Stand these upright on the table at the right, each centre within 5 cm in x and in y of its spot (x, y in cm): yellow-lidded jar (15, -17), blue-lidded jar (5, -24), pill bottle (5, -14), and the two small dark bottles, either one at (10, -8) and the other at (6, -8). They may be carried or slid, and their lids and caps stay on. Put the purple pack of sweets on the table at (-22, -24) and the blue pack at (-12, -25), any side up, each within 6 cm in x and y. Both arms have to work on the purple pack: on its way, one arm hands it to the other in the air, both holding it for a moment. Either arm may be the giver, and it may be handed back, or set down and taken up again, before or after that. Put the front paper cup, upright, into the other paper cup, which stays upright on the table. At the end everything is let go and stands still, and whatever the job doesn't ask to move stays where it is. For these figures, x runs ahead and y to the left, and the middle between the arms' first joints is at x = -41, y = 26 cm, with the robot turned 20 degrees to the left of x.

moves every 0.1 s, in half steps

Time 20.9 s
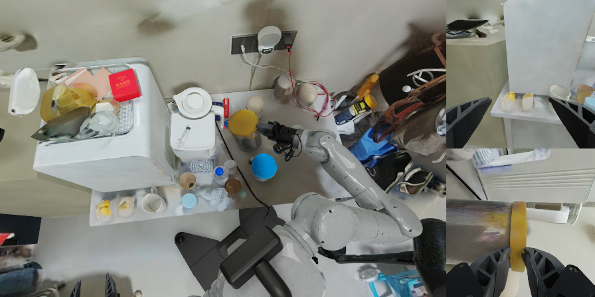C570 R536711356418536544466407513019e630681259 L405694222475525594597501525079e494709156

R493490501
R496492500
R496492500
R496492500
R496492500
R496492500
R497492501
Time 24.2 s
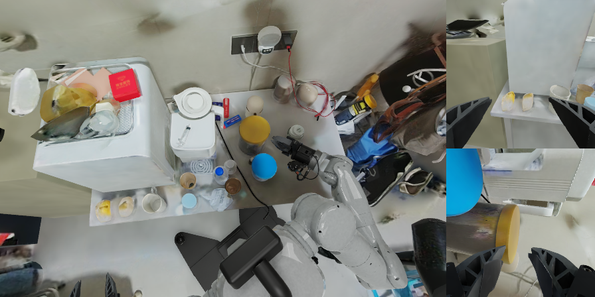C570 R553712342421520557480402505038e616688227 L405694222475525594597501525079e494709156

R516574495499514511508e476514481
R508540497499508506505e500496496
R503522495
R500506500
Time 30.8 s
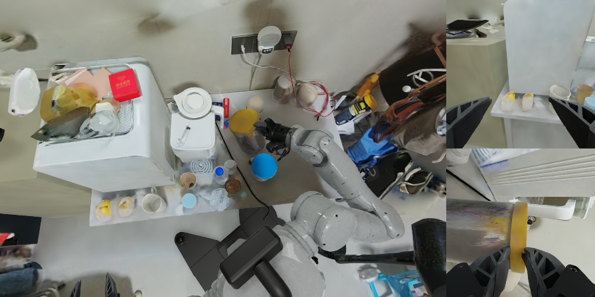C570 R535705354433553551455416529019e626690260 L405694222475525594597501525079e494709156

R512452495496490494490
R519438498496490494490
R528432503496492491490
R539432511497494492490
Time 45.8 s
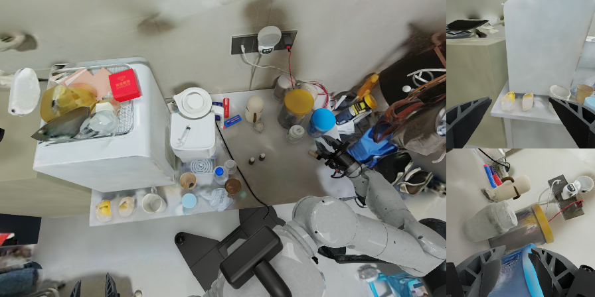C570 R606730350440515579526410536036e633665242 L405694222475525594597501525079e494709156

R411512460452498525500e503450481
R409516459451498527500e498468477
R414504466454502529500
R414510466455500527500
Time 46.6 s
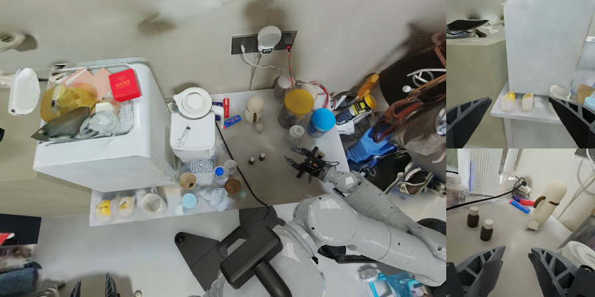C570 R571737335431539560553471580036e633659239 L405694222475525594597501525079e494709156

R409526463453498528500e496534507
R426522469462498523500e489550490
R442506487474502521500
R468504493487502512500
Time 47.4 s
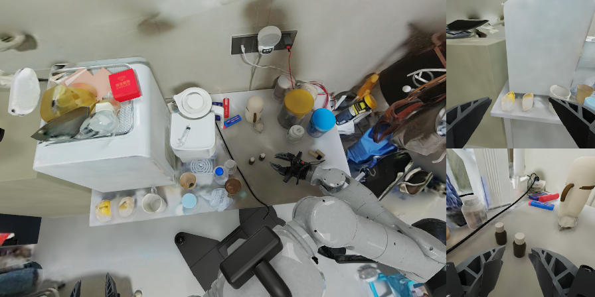C570 R557742329424542550555501584036e631667239 L405694222475525594597501525079e494709156

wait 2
R486508511
R473518522
R459524529e487560518
R451526531e483566521
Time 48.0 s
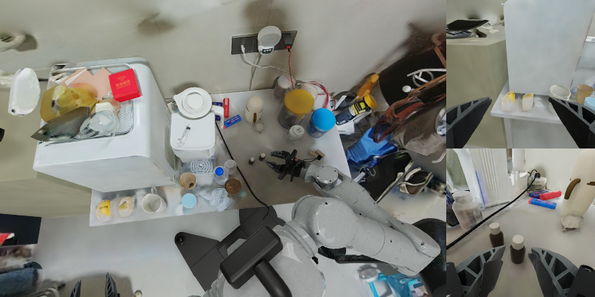C570 R552746334424543549555500584036e631673242 L405694222475525594597501525079e494709156

R456516529
R468512520
R484508510500498500464
R493502501500498500464
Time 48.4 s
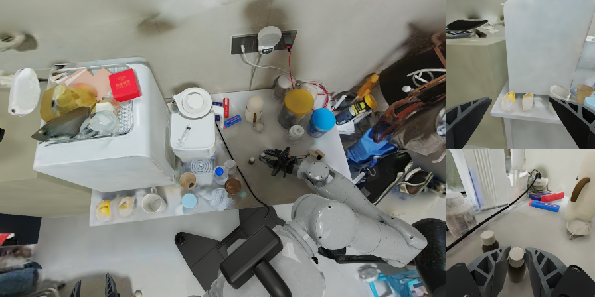C570 R547748338424542550555500584020e629679246 L405694222475525594597501525079e494709156

R498502499498500499479
R499502497498500499483
R499502497500500500483
R501502498500500500483
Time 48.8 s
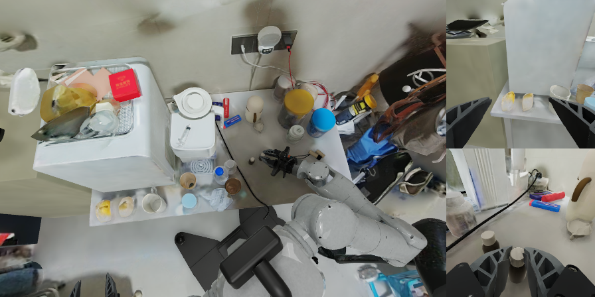C570 R546748337424542549554500584018e629679246 L405694222475525594597501525079e494709156

R501490498
R501476498
R500466500
R500466500
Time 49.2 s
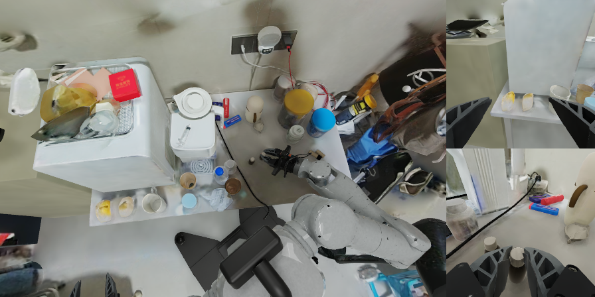C570 R547743337424542549555500584018e630678245 L405694222475525594597501525079e494709156

R500480500e496502485
R498492499e495508488
R499496502
R497496501
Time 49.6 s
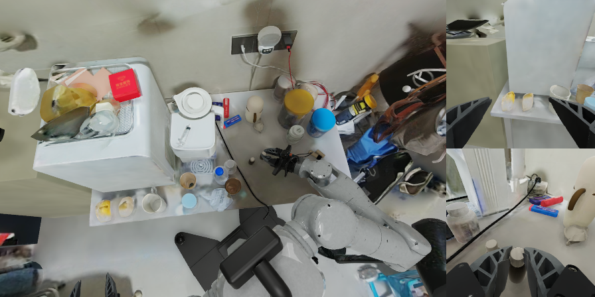C570 R547742337424543549555501584018e629678243 L405694222475525594597501525079e494709156

R499496502
R499496502
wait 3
R504496513500514500490
R511494528500526500490
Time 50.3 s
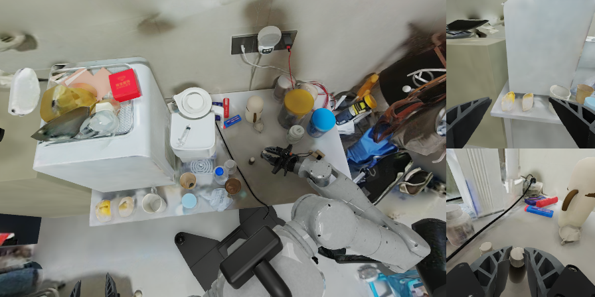C570 R548741340428543554560500580018e628679242 L405694222475525594597501525079e494709156

R517492542499540502490
R523490552499552502490
R520490555501554503490
R518494554501554503490
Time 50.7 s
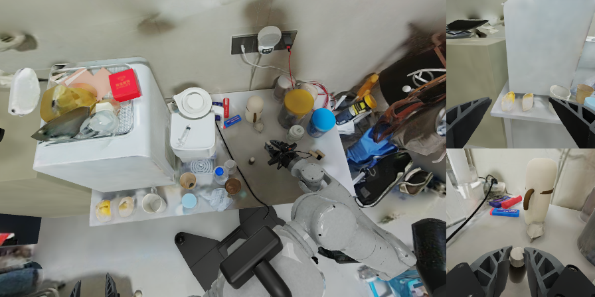C570 R554740351453543577585499552018e622687236 L405694222475525594597501525079e494709156

R519496556501554503490
R517496555501554503490
R516498557501554503490e413594508
R513500558502552505490e401594520
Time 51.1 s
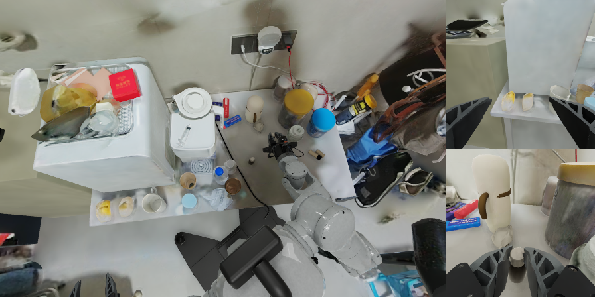C570 R560740362488543590599499514018e608703237 L405694222475525594597501525079e494709156

R513506554502550505490
R512512548501544503490
R502522532501528503490
R496530518501514503490
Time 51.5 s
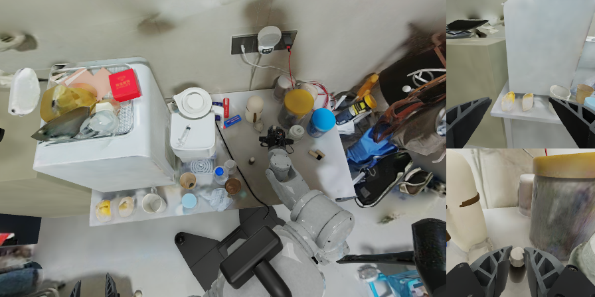C570 R563743370511542590599500487018e593715242 L405694222475525594597501525079e494709156

R499532506
R499526502
R498516499498500499514
R496508498498500499514
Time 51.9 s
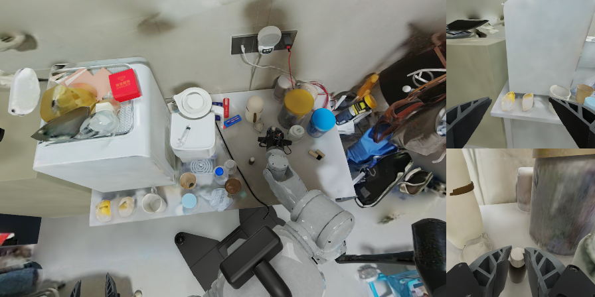C570 R563747371513542590599500486025e591716243 L405694222475525594597501525079e494709156

R498504499500500500511
R499504497
R499504497
R499504497
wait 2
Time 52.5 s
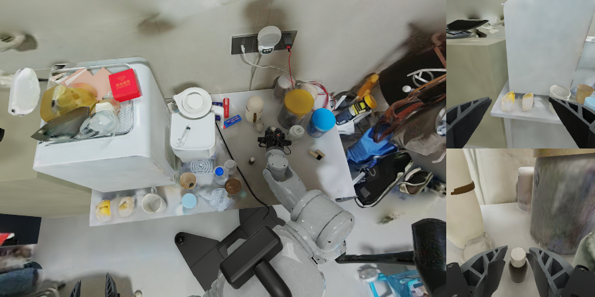C570 R563748371513542590599500486031e591716243 L405694222475525594597501525079e494709156

hold
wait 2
R500484496
R500470491
R497452483500494500500
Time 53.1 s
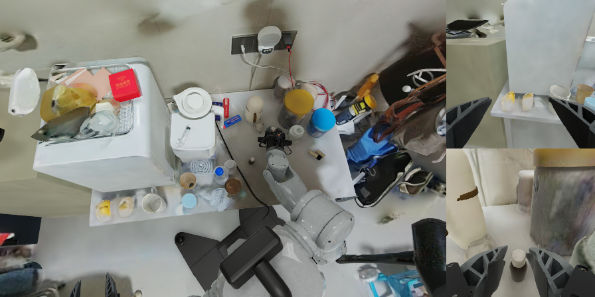C570 R562744369512542590599500487031e593715241 L405694222475525594597501525079e494709156

R496446476500490500500
R490456470502472501500
R487472464500456500500
R494482459499452497500
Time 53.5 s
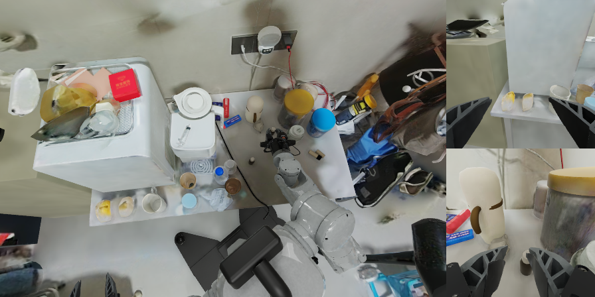C570 R559736363490542590599502510031e604706236 L405694222475525594597501525079e494709156

R492484458500450496500
R493486456500450496500
R492488453499450497500
R490494448499450497505
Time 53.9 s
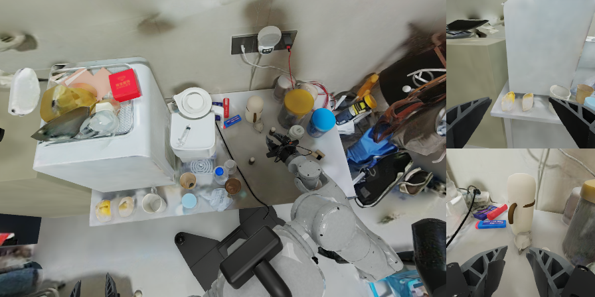C570 R554733353457541580588502547032e619690234 L405694222475525594597501525079e494709156

R488500443500450496505
R485508436500452496500
R483514431499452497500e522456500
R479528422499460497500e507474490
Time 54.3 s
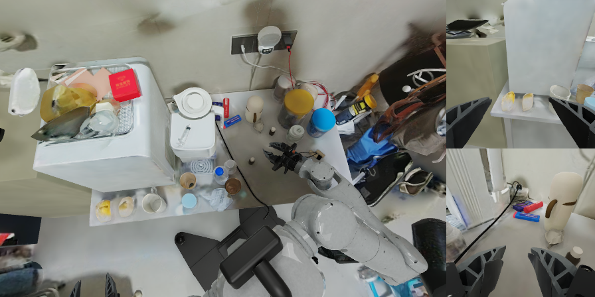C570 R549735339432542560566500575035e625679234 L405694222475525594597501525079e494709156

R476536419501470498500
R475538425497480501505
R481536439496486500505
R488520467498492499500e490506484
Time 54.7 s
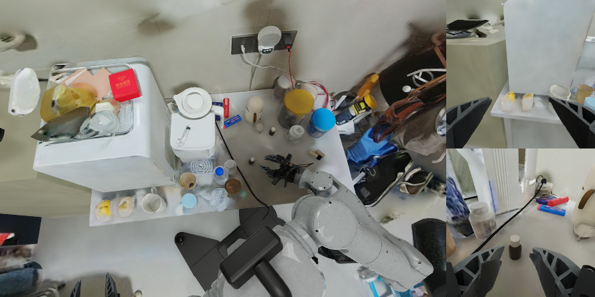C570 R545741326424542550555500584039e625676231 L405694222475525594597501525079e494709156

R496506489e489508486
hold
hold
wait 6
R487508509
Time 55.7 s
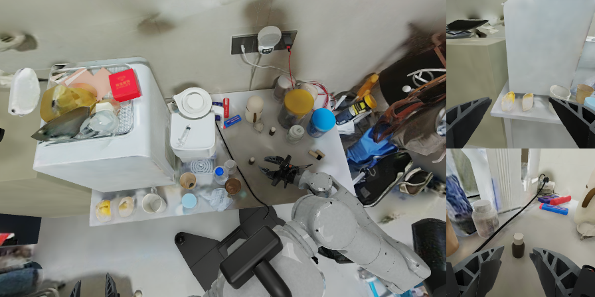C570 R544742326424543549555500584040e624678231 L405694222475525594597501525079e494709156

R470518519
R458524526
R452526529
R461522525
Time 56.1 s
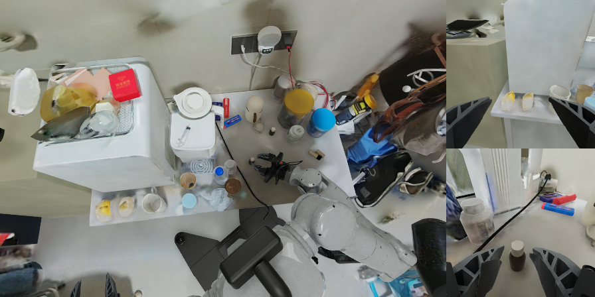C570 R537746331424543549555500584040e623686236 L405694222475525594597501525079e494709156

R470516519
R484510510500500500461
R494504504500500500461
R500502500500500500476
